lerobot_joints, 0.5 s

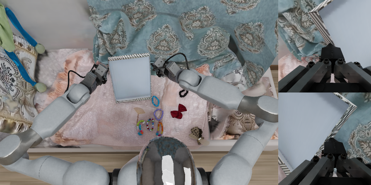R joints 15 48 -66 93 68 -21 5, 637 -1 281, 61 56 -56, 76 -62 21, 0. L joints 0 -21 50 -104 -63 20 -4, 608 238 284, 75 -37 -55, -55 -81 -21, 0. Camera -25 53 1427, 39 1 -92, 0 -100 -1
{"right_j1.pos": 14.8, "right_j2.pos": 47.9, "right_j3.pos": -65.8, "right_j4.pos": 93.1, "right_j5.pos": 68.0, "right_j6.pos": -20.7, "right_j7.pos": 4.8, "right_grip.pos": 0, "left_j1.pos": 0.2, "left_j2.pos": -21.1, "left_j3.pos": 49.6, "left_j4.pos": -104.2, "left_j5.pos": -63.4, "left_j6.pos": 19.6, "left_j7.pos": -4.3, "left_grip.pos": 0}

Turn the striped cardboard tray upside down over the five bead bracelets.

{"right_j1.pos": 7.4, "right_j2.pos": 36.6, "right_j3.pos": -69.0, "right_j4.pos": 104.1, "right_j5.pos": 50.9, "right_j6.pos": -3.7, "right_j7.pos": 21.0, "right_grip.pos": 0, "left_j1.pos": 8.5, "left_j2.pos": -27.4, "left_j3.pos": 49.7, "left_j4.pos": -106.2, "left_j5.pos": -44.6, "left_j6.pos": 4.2, "left_j7.pos": -14.6, "left_grip.pos": 0}
